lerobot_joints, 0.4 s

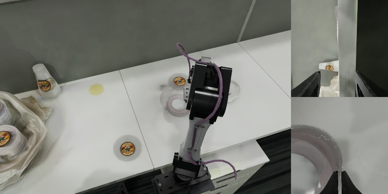R joints -33 100 60 -39 -3 -10, 287 -386 62, 18 -5 -98, -38 -92 -2, 4. L joints -125 158 56 -78 -70 -90, 48 6 1, 97 -26 0, 0 1 -100, 41. Camera -221 4 855, 60 -20 -78, -32 -95 0
{"right_j1.pos": -33.1, "right_j2.pos": 100.4, "right_j3.pos": 59.7, "right_j4.pos": -38.9, "right_j5.pos": -3.2, "right_j6.pos": -10.3, "right_grip.pos": 4, "left_j1.pos": -125.0, "left_j2.pos": 158.0, "left_j3.pos": 55.7, "left_j4.pos": -78.0, "left_j5.pos": -69.7, "left_j6.pos": -89.9, "left_grip.pos": 45}

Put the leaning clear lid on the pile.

{"right_j1.pos": -33.2, "right_j2.pos": 103.3, "right_j3.pos": 59.3, "right_j4.pos": -36.1, "right_j5.pos": -2.9, "right_j6.pos": -10.6, "right_grip.pos": 0, "left_j1.pos": -125.0, "left_j2.pos": 158.0, "left_j3.pos": 55.7, "left_j4.pos": -78.0, "left_j5.pos": -69.7, "left_j6.pos": -89.9, "left_grip.pos": 45}
